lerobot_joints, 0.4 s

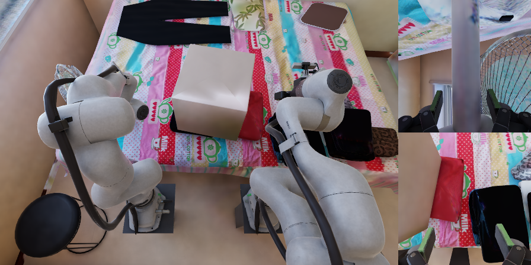R joints -4 -63 -7 -161 -4 127 -5, 351 -352 390, 48 -2 -88, 0 -100 2, 91. L joints 28 -1 -14 -149 126 139 30, 500 510 189, 57 69 -44, -77 63 0, 70. Camera -195 35 1133, 45 -1 -89, 0 -100 1
{"right_j1.pos": -3.8, "right_j2.pos": -62.6, "right_j3.pos": -6.8, "right_j4.pos": -161.0, "right_j5.pos": -4.1, "right_j6.pos": 127.3, "right_j7.pos": -5.0, "right_grip.pos": 100, "left_j1.pos": 28.2, "left_j2.pos": -1.3, "left_j3.pos": -14.1, "left_j4.pos": -149.4, "left_j5.pos": 125.8, "left_j6.pos": 139.2, "left_j7.pos": 30.1, "left_grip.pos": 77}

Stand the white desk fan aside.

{"right_j1.pos": -3.8, "right_j2.pos": -62.6, "right_j3.pos": -6.8, "right_j4.pos": -161.0, "right_j5.pos": -4.1, "right_j6.pos": 127.3, "right_j7.pos": -5.0, "right_grip.pos": 100, "left_j1.pos": 28.4, "left_j2.pos": -1.5, "left_j3.pos": -13.8, "left_j4.pos": -149.6, "left_j5.pos": 126.3, "left_j6.pos": 139.5, "left_j7.pos": 29.8, "left_grip.pos": 33}
